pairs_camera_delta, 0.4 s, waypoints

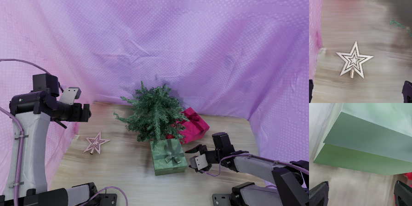R 172 274 772, -78 27 57, -25 -96 11, 63. L -314 47 646, 3 18 98, 100 1 -3, 90. Camera 828, -3 -64 -77

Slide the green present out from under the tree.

R: position x=-61 y=-11 z=+4 rotation rx=+4.3 ry=+0.1 rz=+2.5 grip=-1
